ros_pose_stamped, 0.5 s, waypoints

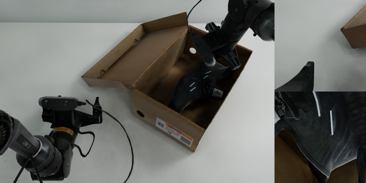R 525 -203 107, 29 -1 -96, 88 39 27, 0. L 406 187 47, 94 -3 -33, -3 -100 -1, 100. Camera 34 32 581, 61 -2 -79, 0 -100 2
right_pose: {position: {x: 0.5250, y: -0.2032, z: 0.1071}, orientation: {x: 0.547, y: 0.823, z: 0.077, w: 0.128}}
right_gripper: {position: 0.0000}
left_pose: {position: {x: 0.4057, y: 0.1870, z: 0.0468}, orientation: {x: 0.814, y: -0.015, z: 0.580, w: 0.007}}
left_gripper: {position: 0.1004}

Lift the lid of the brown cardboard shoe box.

right_pose: {position: {x: 0.5201, y: -0.2034, z: 0.1711}, orientation: {x: 0.541, y: 0.816, z: 0.121, w: 0.162}}
left_pose: {position: {x: 0.4058, y: 0.1868, z: 0.0472}, orientation: {x: 0.813, y: -0.015, z: 0.582, w: 0.009}}
